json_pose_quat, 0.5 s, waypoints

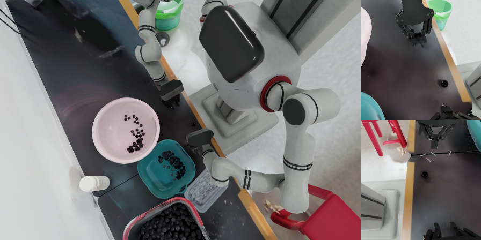R 202 -83 41, -10 40 -91, 99 4 -10, 22. L 194 99 45, -11 -53 -84, -98 20 0, 0. Camera 346 219 1046, -13 -22 -97, -86 50 0
{"right": {"position": [0.202, -0.083, 0.041], "rotation": [0.182, -0.686, -0.696, -0.109], "gripper": 0.022}, "left": {"position": [0.194, 0.099, 0.045], "rotation": [0.218, 0.606, -0.743, 0.179], "gripper": 0.000}}

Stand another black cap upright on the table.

{"right": {"position": [0.211, -0.109, 0.040], "rotation": [0.117, -0.707, -0.695, -0.054], "gripper": 0.021}, "left": {"position": [0.193, 0.104, 0.045], "rotation": [0.255, 0.601, -0.728, 0.209]}}
